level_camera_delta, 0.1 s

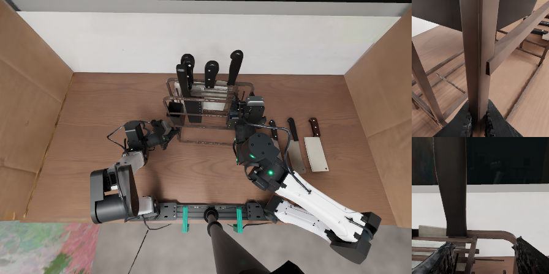R 116 459 317, -1 -8 100, 100 -3 0, 43. L -118 754 342, 81 26 52, 54 0 -84, 11. Camera 895, 1 93 38, 100 -1 0

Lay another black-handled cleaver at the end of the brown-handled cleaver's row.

R493480501506506503501 L500503499498500499489
